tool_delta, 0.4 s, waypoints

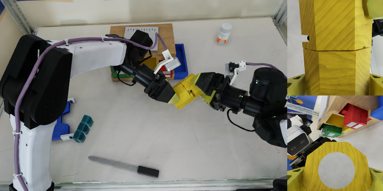R 134 490 345, -76 26 59, 39 91 10, 64. L 68 516 326, 80 45 -40, 1 -67 -74, 64. Camera 619, -4 84 54, 100 5 0

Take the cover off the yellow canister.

R518488487504500497459 L500502502499500500460
